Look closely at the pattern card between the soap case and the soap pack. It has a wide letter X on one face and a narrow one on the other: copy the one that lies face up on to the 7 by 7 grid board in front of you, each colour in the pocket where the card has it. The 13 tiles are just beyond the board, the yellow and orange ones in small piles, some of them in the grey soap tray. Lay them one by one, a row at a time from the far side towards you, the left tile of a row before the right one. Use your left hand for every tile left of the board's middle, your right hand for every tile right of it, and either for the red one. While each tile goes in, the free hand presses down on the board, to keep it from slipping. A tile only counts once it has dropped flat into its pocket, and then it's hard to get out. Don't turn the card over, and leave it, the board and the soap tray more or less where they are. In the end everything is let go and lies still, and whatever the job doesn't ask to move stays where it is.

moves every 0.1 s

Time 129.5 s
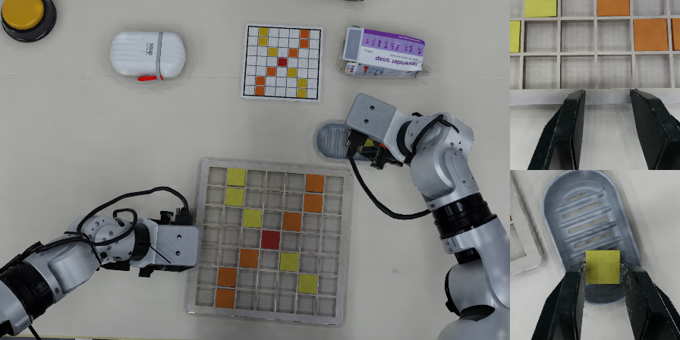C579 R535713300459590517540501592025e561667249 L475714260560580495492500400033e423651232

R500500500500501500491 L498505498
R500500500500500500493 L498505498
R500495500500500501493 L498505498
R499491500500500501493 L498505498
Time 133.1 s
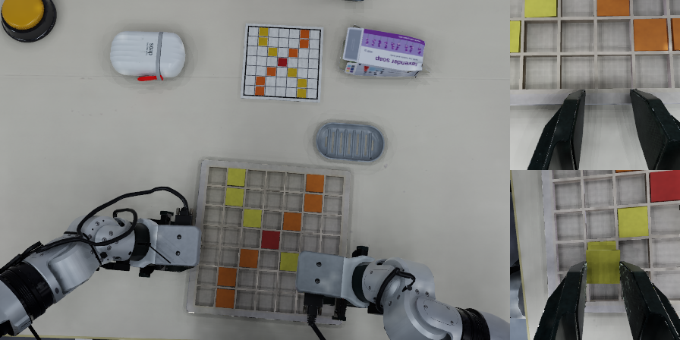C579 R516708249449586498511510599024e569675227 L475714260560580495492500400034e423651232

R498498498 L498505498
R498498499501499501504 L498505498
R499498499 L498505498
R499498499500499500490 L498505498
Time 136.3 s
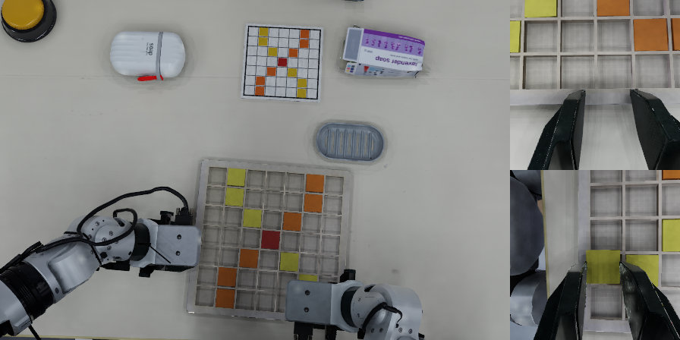C579 R512711241447585496506509599024e563683215 L475714260560580495492500400034e423651232

R499499498 L498505498
R499499498500500501504 L498505498
R499500498 L498505498
R499500497499499500490 L498505498
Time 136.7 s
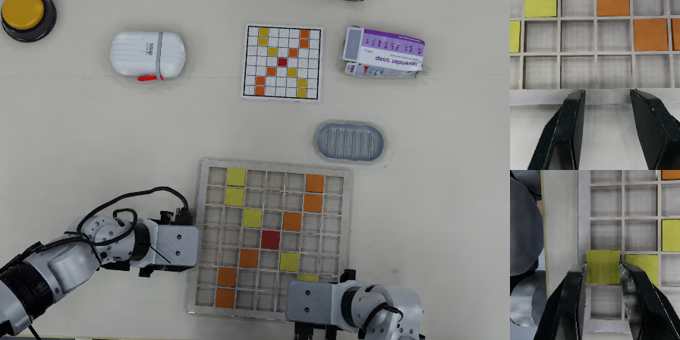C579 R512711241447585496506508599024e563683214 L475714260560580495492500400034e423651232

R498499497 L498505498
R499499498499499500504 L498504498
L498505498
R500499501501500500490 L498505498
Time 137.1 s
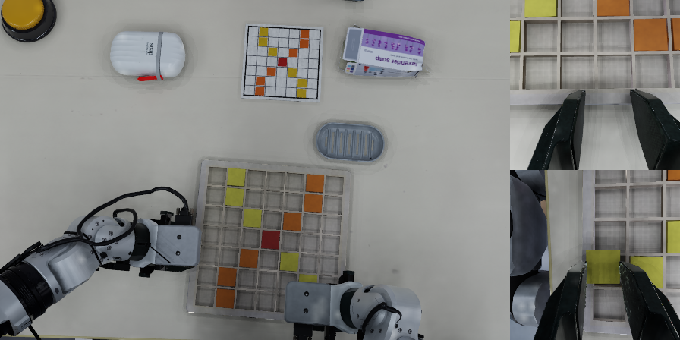C579 R512711240447585495506510599024e563683215 L475714260560580495492500400034e423651232

L498504498
R500501501501501501504 L498505498
R500503501 L498505498
R499504501500501501490 L498505498
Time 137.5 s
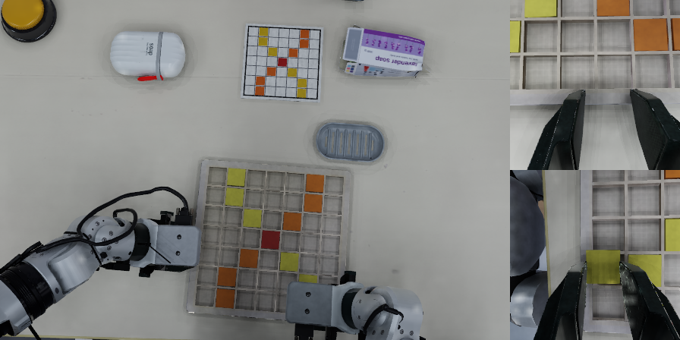C579 R512711240447584496506508599024e563683213 L475714260560580495492500400034e423651232

R499505501 L498505498
R501505500499501499504 L498505498
R502506500e504497504 L498504498
R503506501498501498490e505497505 L498505498
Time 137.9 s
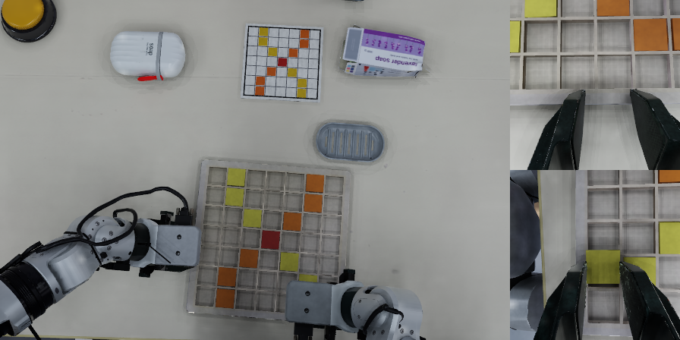C579 R512711241446584498506507600024e563682213 L475714260560580495492500400034e423651232

R503505500497501499490 L498505498
R503504501498501500504 L498505498
R506504504 L498504498
R506505502498501498490 L498504498
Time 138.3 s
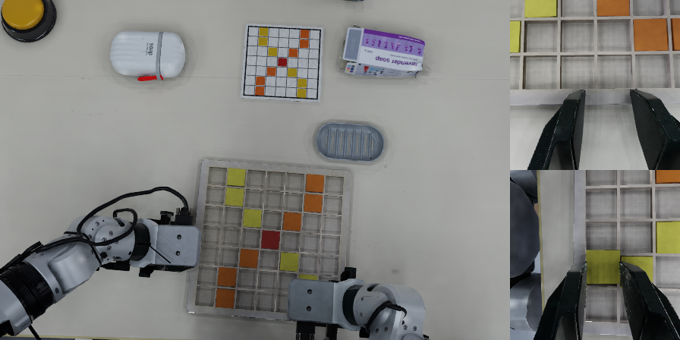C579 R512711242445584498506506600024e564682214 L475714260560580495492500400034e423651232

R506507501497501498490 L498505498
R505507500497501498504 L498505498
R505507500497501498500e503497502 L498504498
R505508499497502497490e503498503 L498505498
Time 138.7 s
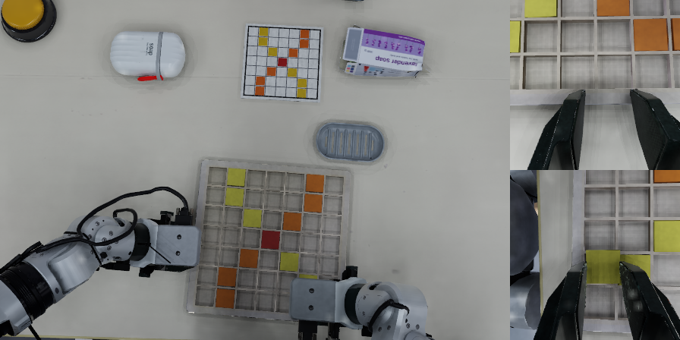C579 R512711242445584497505507600024e564681214 L475714260560580495492500400034e423651232

R504508499497502497490 L498505498
R502507499497501498504 L498505498
R503506501498501498500 L498505498
R503506501498501498490 L498505498
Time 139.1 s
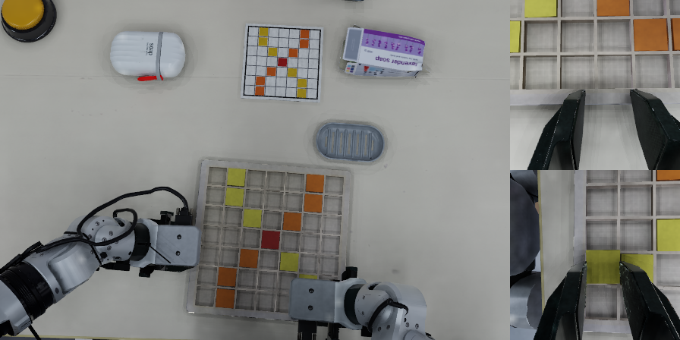C579 R512711242445584497505508600024e565681214 L475714260560580495492500400034e423651232

R504506501498502498490 L498505498
R504506501498502497504 L498505498
R505507500498502497500 L498504498
R504507500498501498490 L498504498
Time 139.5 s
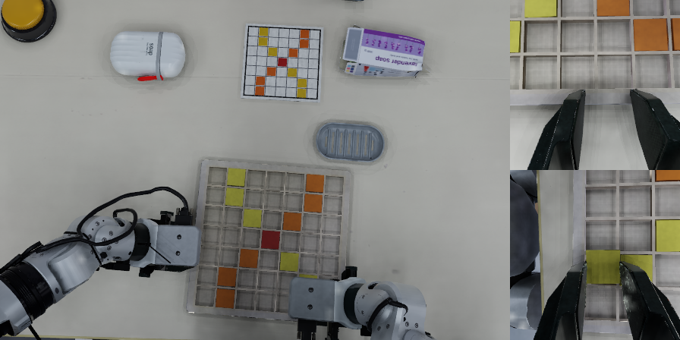C579 R512711242445583497506508600024e565681215 L475714260560580495492500400034e423651232

R504506500498501498490 L498505498
R504506501498502498504 L498505498
R504507500498502497500 L498505498
R504507500498501497490 L498505498
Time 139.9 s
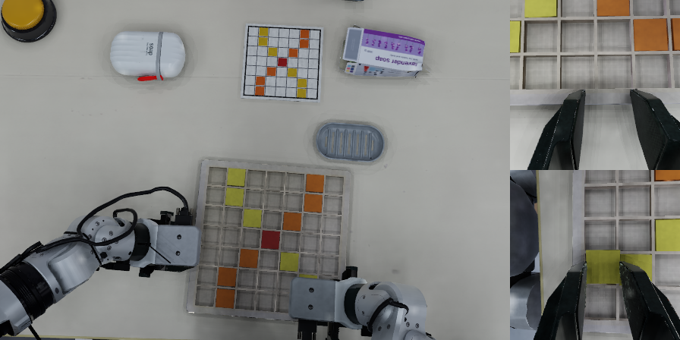C579 R512711242445584497506508600024e565681214 L475714260560580495492500400034e423651232

R504506499498501498490 L498504498
R503504500499501498504 L498505498
R502502501 L498505498
R502502500499500499490 L498505498
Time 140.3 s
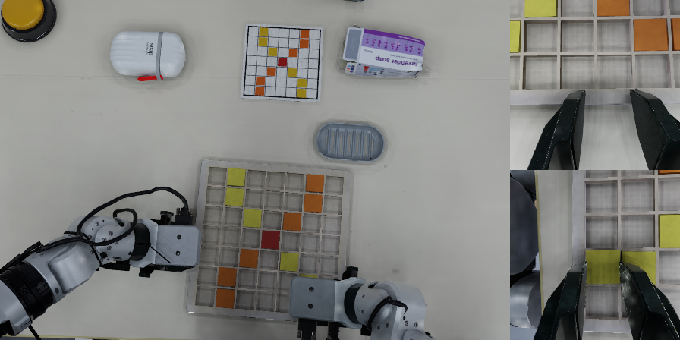C579 R513712241446584496506509599024e565681214 L475714260560580495492500400034e423651232

R502502500 L498504498
R502502500500501499504 L498505498
R502502500 L498505498
R502502501500501499490 L498505498
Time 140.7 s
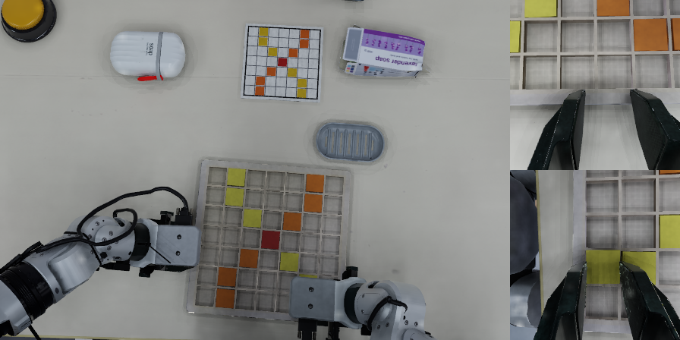C579 R513712241446584496506509599024e565681214 L475714260560580495492500400034e423651232

R502499500 L498505498
R502496500500501499504 L498504498
R501492500 L498505498
R499489499500500500490 L498505498
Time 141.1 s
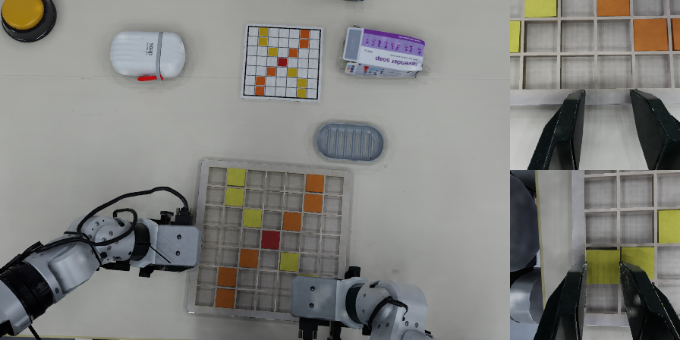C579 R513711241448585495507510599024e564681215 L475714260560580495492500400034e423651232

R496491499 L498505498
R495494499502501501504 L498505498
R495496497 L498505498
R495497497501500501490 L498504498
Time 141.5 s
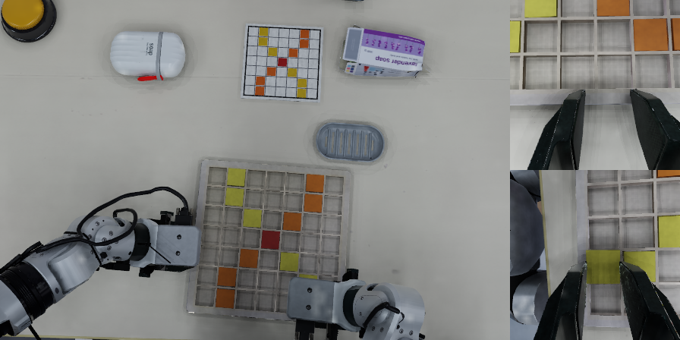C579 R512710241448585496508510599024e562683214 L475714260560580495492500400034e423651232

R497498498 L498505498
R497500499501500501504 L498505498
R498501500 L498504498
R498502500501500501490e505497501 L498505498
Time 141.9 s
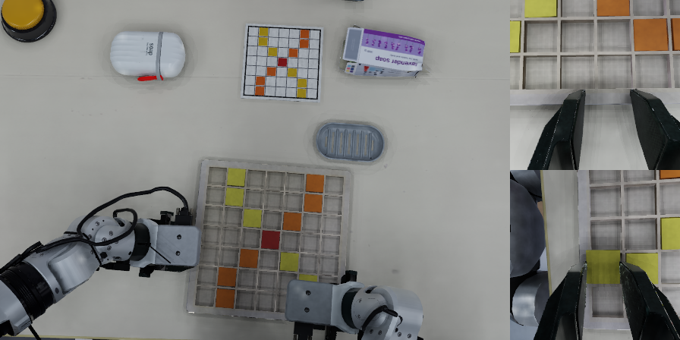C579 R512710241448585497509508599024e561683214 L475714260560580495492500400034e423651232

R498502500e505497503 L498505498
R498500497499499501504 L498504498
R497498498 L498505498
R497498499500499502490 L498505498
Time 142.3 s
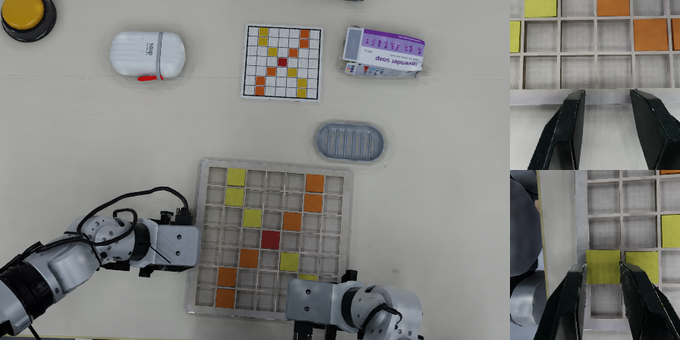C579 R512711241448585497509509599024e562683214 L475714260560580495492500400034e423651232

R498498499 L498504498
R498498499500499501504 L498505498
R498498499 L498505498
R498498499500500501490 L498505498
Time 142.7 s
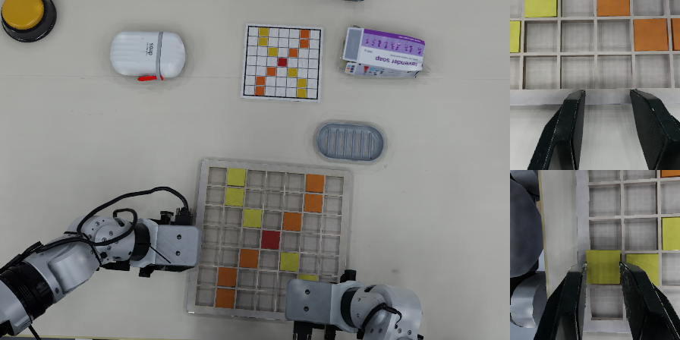C579 R512711241448585496508509599024e562683214 L475714260560580495492500400034e423651232

R499498499 L498504498
R499498500501500501504 L498505498
R499497501 L498505498
R499498500501500501490 L498505498
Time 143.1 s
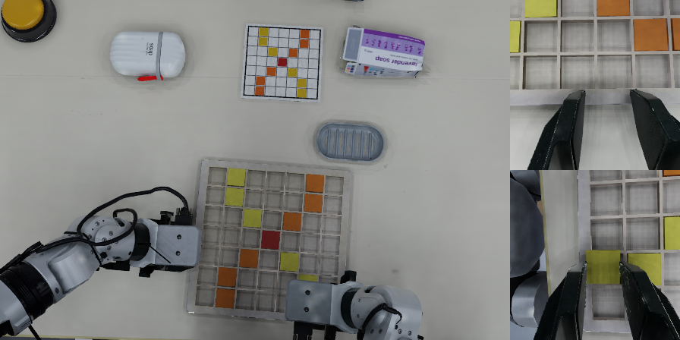C579 R512711240448585496508510599024e562683214 L475714260560580495492500400034e423651232

R499498500 L498505498
R499498500501500501504 L498504498
R498497501 L498504498
R498497500501499501490 L498504498
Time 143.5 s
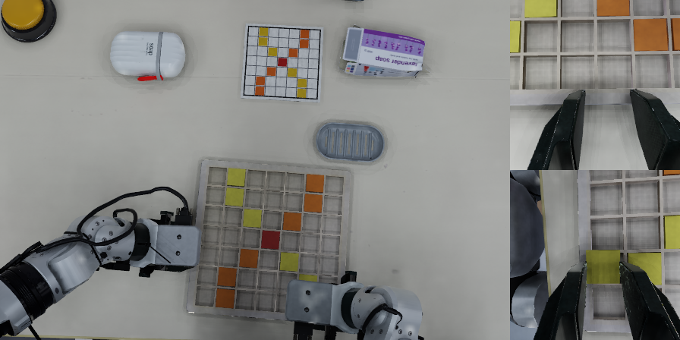C579 R512711240448585496509510599024e562683214 L475714260560580495492500400034e423651232

R498497500 L498505498
R499498500501499501504 L498505498
R499498501 L498505498
R499498500500500501490 L498505498
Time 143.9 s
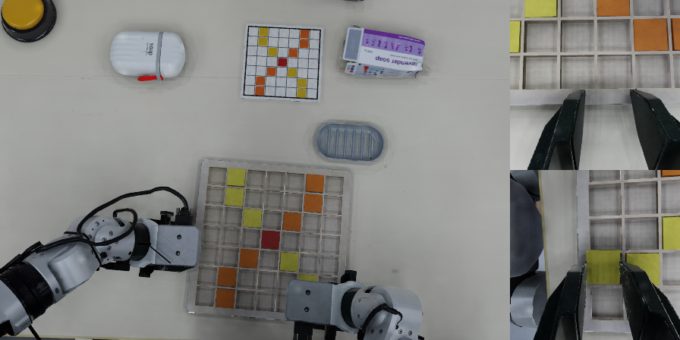C579 R512711241447585497508509599024e562683214 L475714260560580495492500400034e423651232

R499498500 L498505498
R499498500500500501504 L498504498
R498498499 L498505498
R499498499501499501490 L498505498
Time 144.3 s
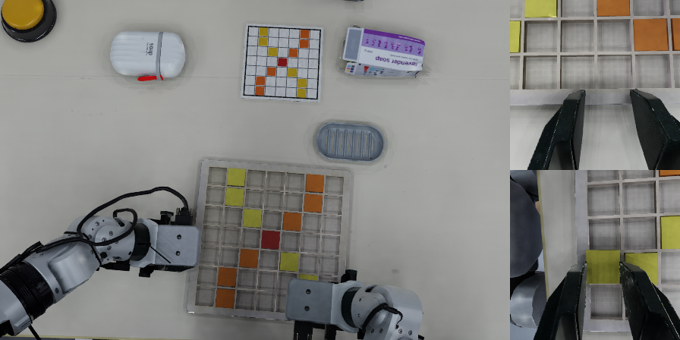C579 R512711241447585497509509599024e562683214 L475714260560580495492500400034e423651232

R499498499 L498504498
R499498500500499501504 L498505498
R499498500 L498505498
R499498501501500500490 L498504498
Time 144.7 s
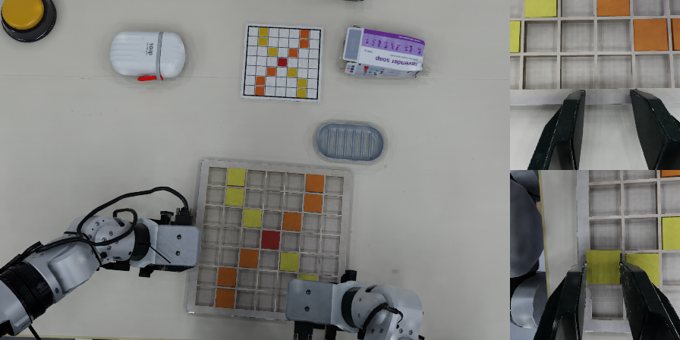C579 R512711241447585496508509599024e562683214 L475714260560580495492500400034e423651232

L498505498
R499498500501500501504 L498505498
R499498500 L498504498
R499498501501500501490 L498505498
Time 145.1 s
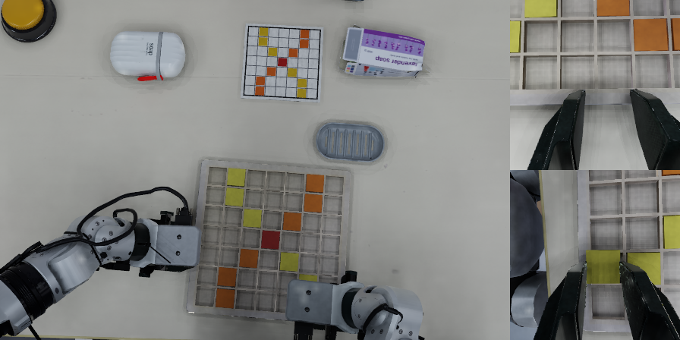C579 R512711240447585497509509599024e562683214 L475714260560580495492500400034e423651232

R498498500 L498505498
R498498500500499501504 L498505498
R498498499 L498505498
R499498500500500501490 L498505498
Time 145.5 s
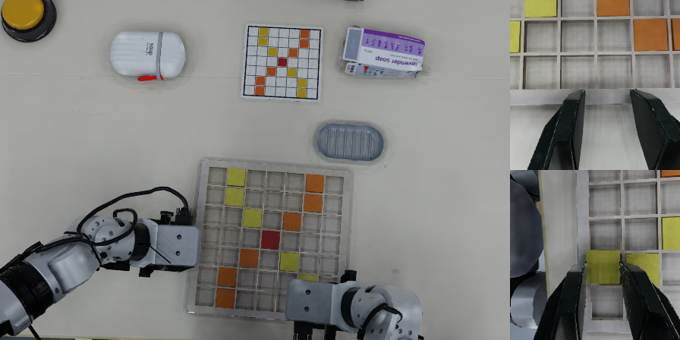C579 R512711241447585497508509599024e562683214 L475714260560580495492500400034e423651232

L498505498
R499498500501500501504 L498505498
L498505498
R499498500500499500490 L498504498
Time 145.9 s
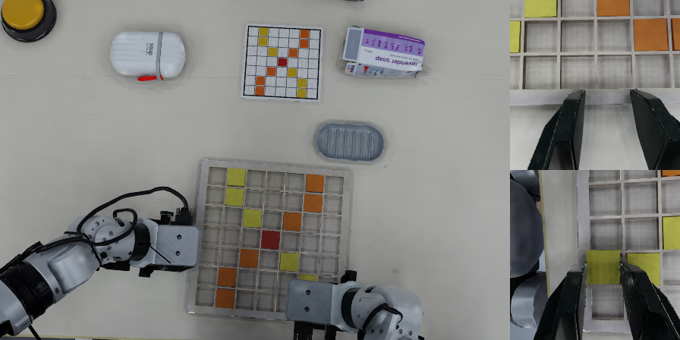C579 R512711241447585497508509599024e562683214 L475714260560580495492500400034e423651232

R499498500 L498505498
R499499499500500500504 L498505498
L498504498
R500499501501500500490 L498505498
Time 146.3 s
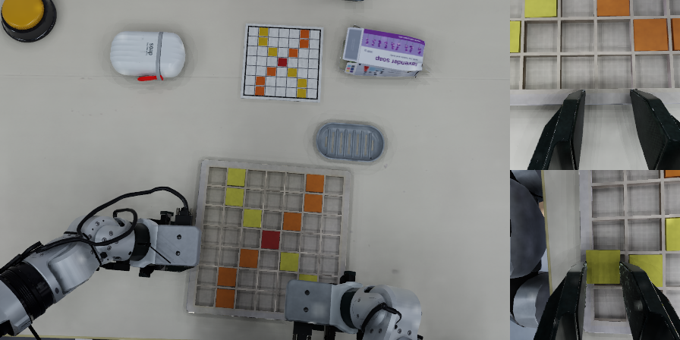C579 R512711240447585496508510599024e562683214 L475714260560580495492500400034e423651232

R500498501 L498505498
R500498501501500501504 L498504498
R499500501502499501500 L498505498
R498502500501498501490 L498505498
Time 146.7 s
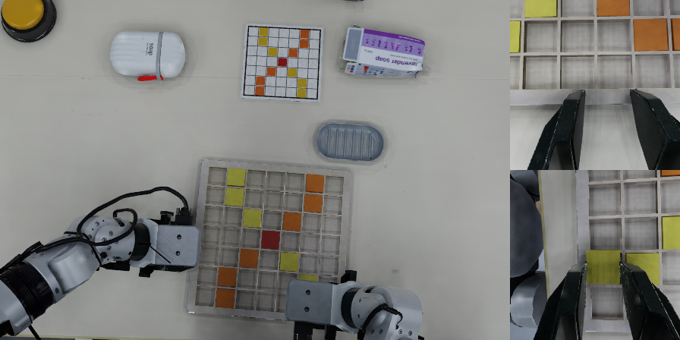C579 R512711241447585497508508599024e562683214 L475714260560580495492500400034e423651232

R498503499 L498505498
R499504499499499500504 L498504498
R500505499e504497503 L498504498
R501505499498500499490e504497504 L498505498
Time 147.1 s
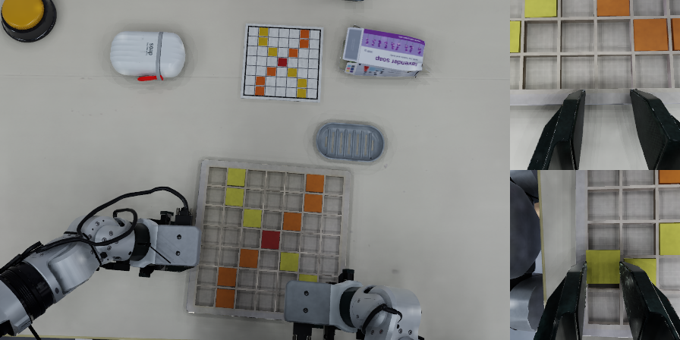C579 R511711241446584498506507600024e563683214 L475714260560580495492500400034e423651232

R501505497 L498505498
R501504498498500500504 L498505498
R502504500 L498505498
R503503502499501499490 L498505498
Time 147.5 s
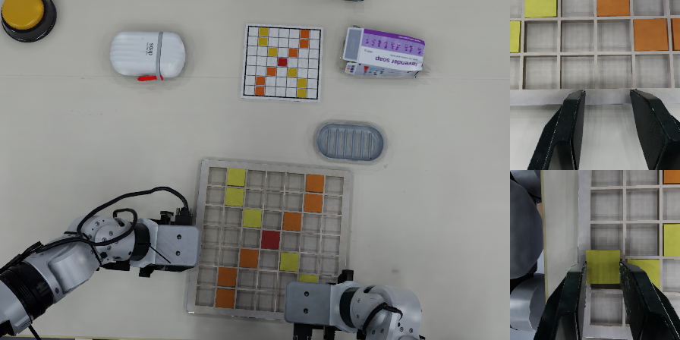C579 R511711241446584497506508600024e563682214 L475714260560580495492500400034e423651232

R505504502 L498504498
R506504503498501498504 L498505498
R506505503e506496505 L498505498
R506505503498500498490 L498505498
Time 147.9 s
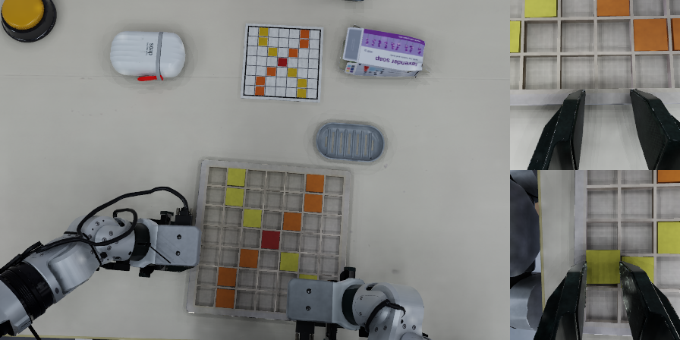C579 R512711241446584497505507600024e564682214 L475714260560580495492500400034e423651232

R506506501 L498505498
R505505501498502499504 L498505498
R505506501 L498504498
R504506501498501498490 L498504498
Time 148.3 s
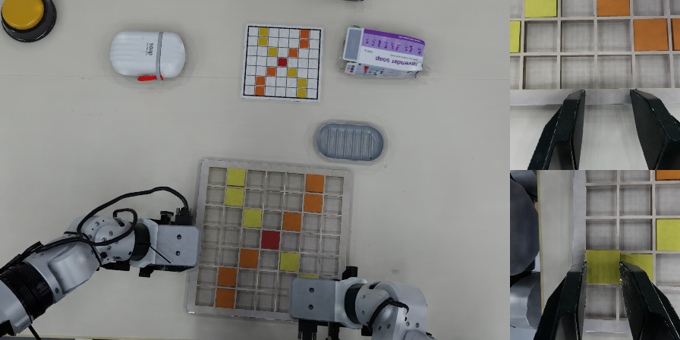C579 R512711242445583497505508600024e565681214 L475714260560580495492500400034e423651232

R504506501498501497490 L498505498
R504506500498501497504 L498505498
R504506500498501497500 L498504498
R504506500498501498490 L498505498
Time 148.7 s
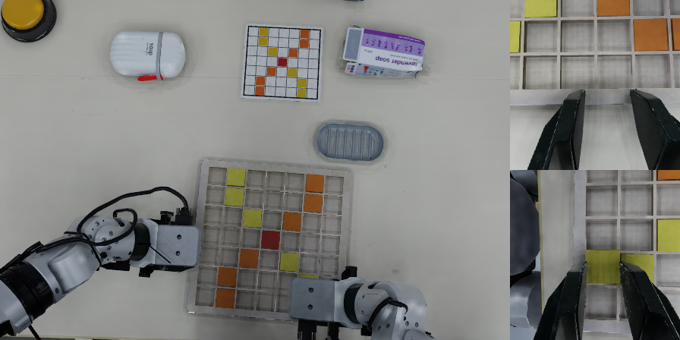C579 R512711242445584496505508600024e565681215 L475714260560580495492500400034e423651232

R504506501 L498505498
R504506501499502498504 L498505498
R504506500498502498500 L498504498
R504506500498502498490 L498505498
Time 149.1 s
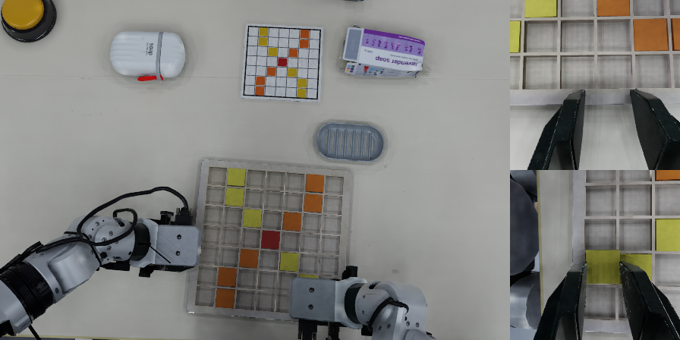C579 R512711242445584497505508600024e565681214 L475714260560580495492500400034e423651232

R504506500498501498490 L498505498
R504506500498501498504 L498505498
R503506500498501498500 L498504498
R504506500498501497490 L498505498
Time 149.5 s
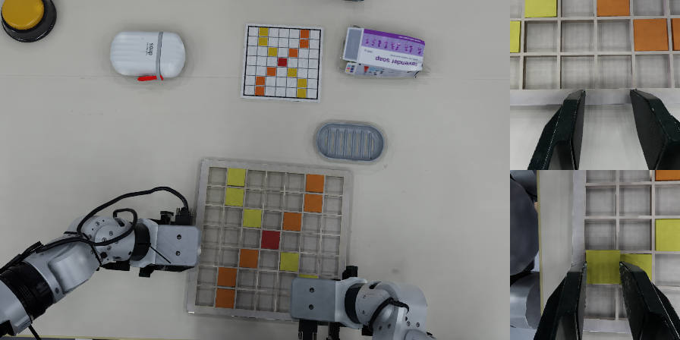C579 R512711242445584497505508600024e565681214 L475714260560580495492500400034e423651232

R504506500498501497490 L498505498
R503505500499501498504 L498505498
R502503501 L498504498
R501502501500501499490 L498505498
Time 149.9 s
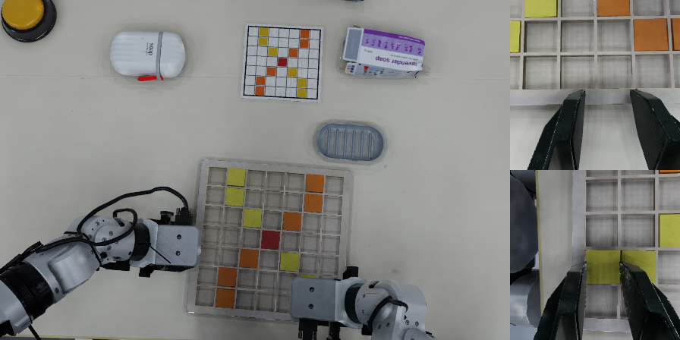C579 R513712242446584496505509599024e565681214 L475714260560580495492500400034e423651232

L498505498
R501501501499501499504 L498505498
L498505498
R501501501500501500490 L498504498
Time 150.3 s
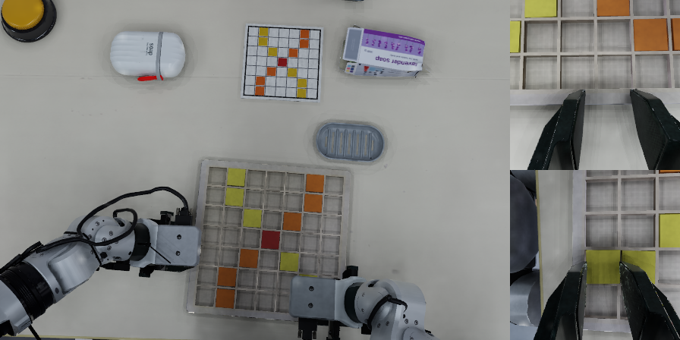C579 R513712242446584495505509599024e565681215 L475714260560580495492500400034e423651232

L498505498
R501501501500501500504 L498505498
L498505498
R501501500500501499490 L498505498
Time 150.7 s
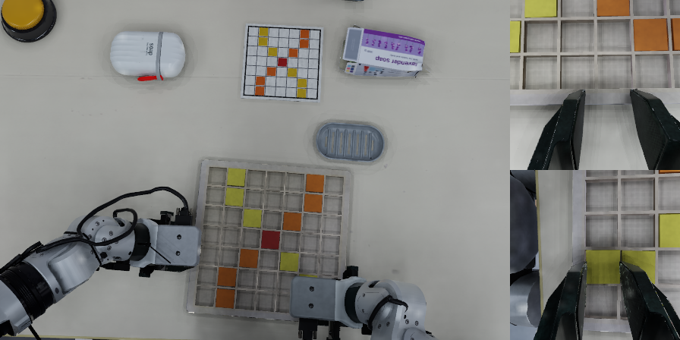C579 R513712242446584495506509599024e565681215 L475714260560580495492500400034e423651232

R501498500 L498504498
R501495500500500499504 L498505498
R500492500 L498505498
R498489499500499501490 L498505498
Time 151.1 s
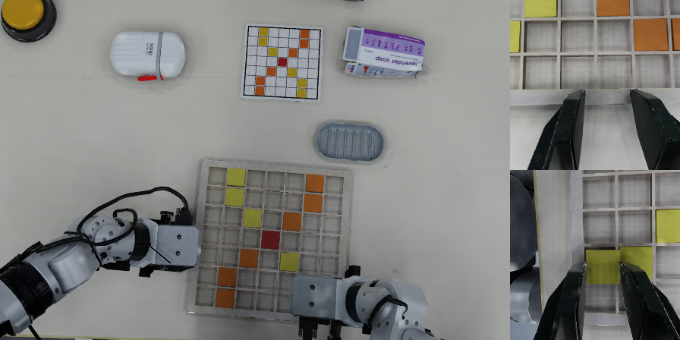C579 R514711242448585495507510599024e565681216 L475714260560580495492500400034e423651232

R496491498 L498504498
R495494497502501501504 L498505498
R495496496 L498505498
R495496497501500501490 L498504498
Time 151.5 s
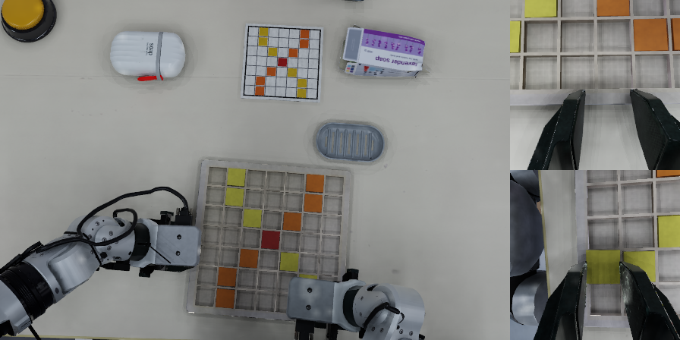C579 R513710241448585497509509599024e562683214 L475714260560580495492500400034e423651232

R497498498 L498505498
R497500499501499501504 L498505498
R497501499 L498505498
R498502500500499501490e505497503 L498505498
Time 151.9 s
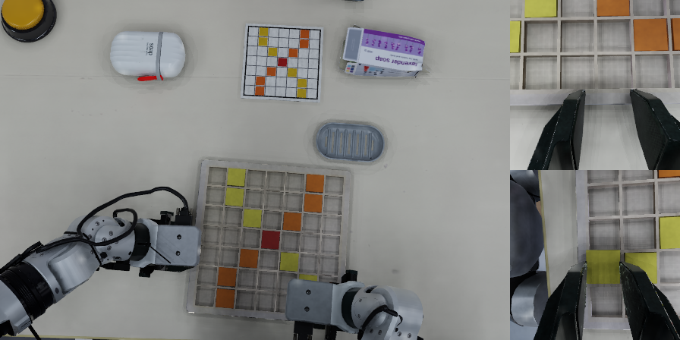C579 R512710241448585498509508599024e561683213 L475714260560580495492500400034e423651232

R498501499e505497504 L498505498
R497499497499498502504 L498505498
R496498497 L498505498
R497498498500498502490 L498505498
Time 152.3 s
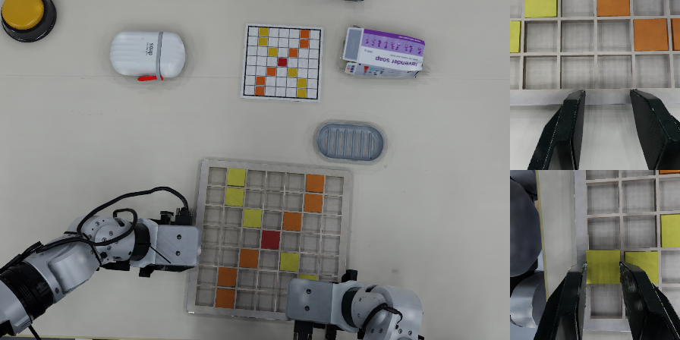C579 R512711241448585497509509599024e562683214 L475714260560580495492500400034e423651232

R497497499 L498505498
R498498499500499501504 L498504498
R499498500 L498505498
R499499499500500501490 L498505498
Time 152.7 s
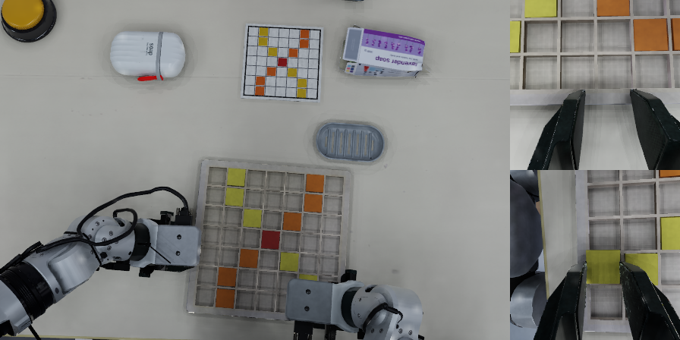C579 R512711241447585497508509599024e562683214 L475714260560580495492500400034e423651232

R499498499 L498505498
R499499500500500500504 L498505498
L498505498
R499499499500500500490 L498505498
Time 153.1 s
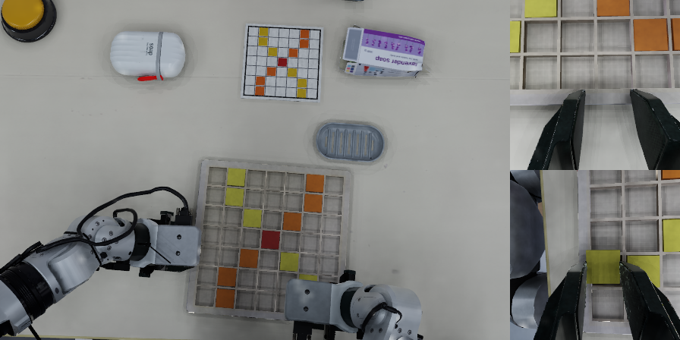C579 R512711240447585496508510599024e562683214 L475714260560580495492500400034e423651232

L498505498
R500499500501500500504 L498504498
L498505498
R499498500501500501490 L498505498
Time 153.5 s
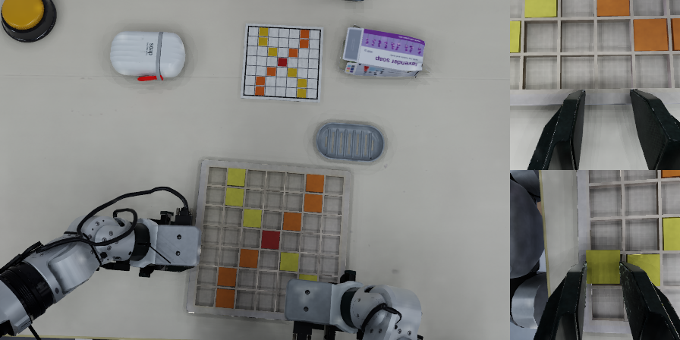C579 R512711240447585496509510599024e562683214 L475714260560580495492500400034e423651232

R499500500501499501490 L498504498
R498502499501498501504 L498504498
R497502500 L498505498
R498503499500499500490 L498505498
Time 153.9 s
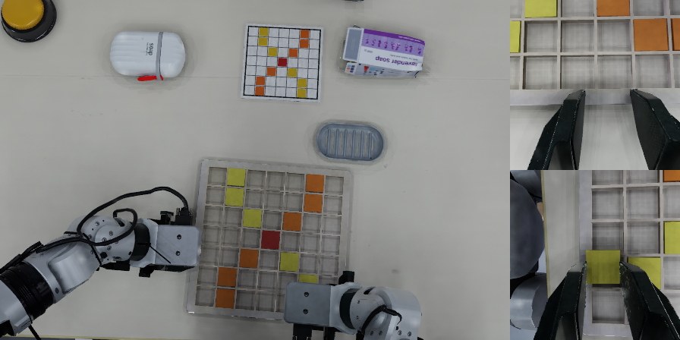C579 R511711240447584497507508599024e562683213 L475714260560580495492500400034e423651232

R500504500e504497504 L498505498
R501505499499500499504e505497504 L498505498
R501504498 L498504498
R500502499498499500490 L498505498
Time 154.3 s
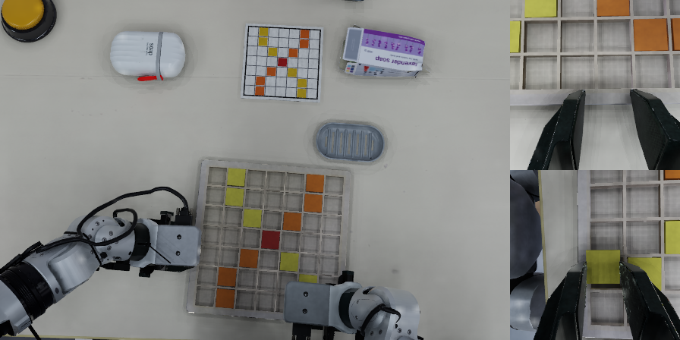C579 R511712240447585497507508599024e563682214 L475714260560580495492500400034e423651232

R501501501 L498505498
R503502502499500500504 L498505498
R505503502 L498505498
R506504503499500499490 L498505498
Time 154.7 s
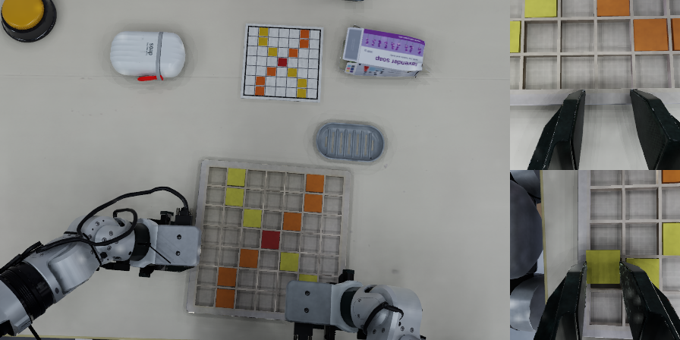C579 R511711241445584497506508600024e563682214 L475714260560580495492500400034e423651232

R506504504 L498505498
R506505503498501498504 L498505498
R506506501497501497500 L498505498
R507507500497501497490e506496503 L498504498
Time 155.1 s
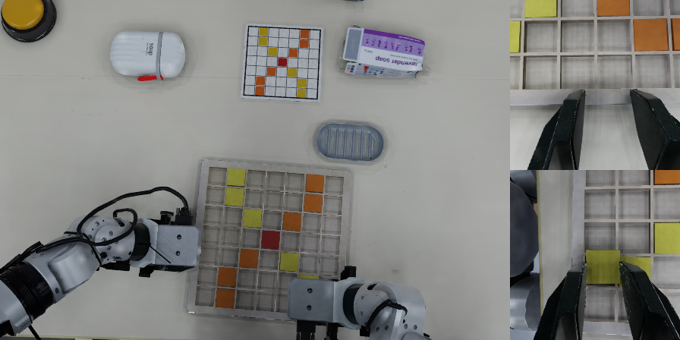C579 R512711242445584497505507600024e564682214 L475714260560580495492500400034e423651232

R506507500497501497490e506496503 L498505498
R504506499498501498504 L498505498
R502505500 L498505498
R503505500498501499490 L498504498
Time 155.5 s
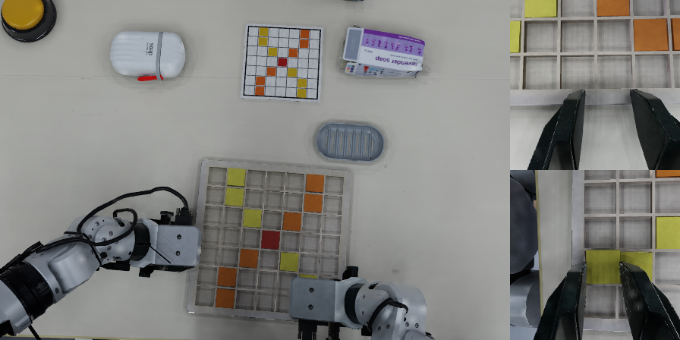C579 R513711242446584497505507600024e565681214 L475714260560580495492500400034e423651232

R503505500 L498505498
R503504500498501499504 L498505498
R502502500 L498504498
R501501500500501499490 L498505498
